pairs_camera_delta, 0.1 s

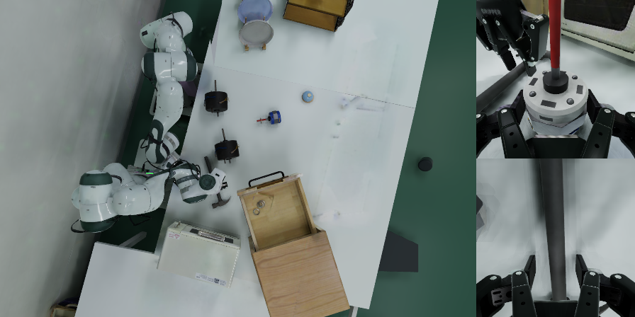R -119 169 1531, 4 20 98, 96 -27 2, 49. L -230 147 1521, 64 74 22, -75 66 -3, 76. Camera 1554, 0 -5 -100

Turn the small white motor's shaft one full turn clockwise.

R: position x=-1 y=-1 z=-1 rotation rx=+0.0 ry=+0.0 rz=+0.0 grip=-1 | L: position x=+4 y=+0 z=+2 rotation rx=+0.1 ry=+0.0 rz=-0.2 grip=-40
